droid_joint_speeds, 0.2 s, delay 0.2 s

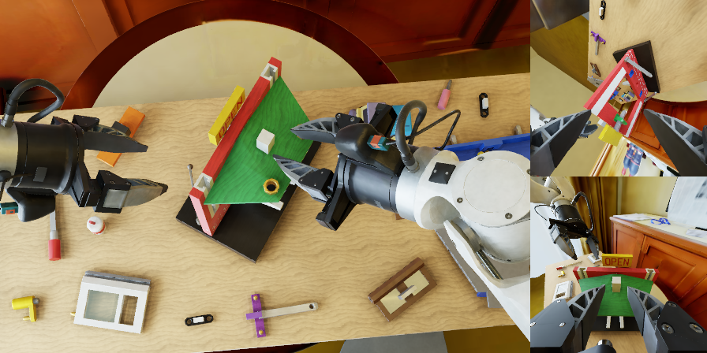R joints -104 -56 75 -116 10 25 31, 364 -52 315, 50 70 -50, 82 -58 1, 35. L joints 62 -40 -42 -77 140 -27 61, 377 122 283, 1 -82 -57, 81 34 -48, 80. Camera 110 14 1064, 29 -4 -96, -12 -99 0

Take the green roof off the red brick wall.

[0.00, 0.00, 0.00, 0.00, 0.00, 0.00, 0.00, 0.57, -0.89, -0.58, 0.53, 0.42, 0.80, 0.66, 0.68, 0.00]
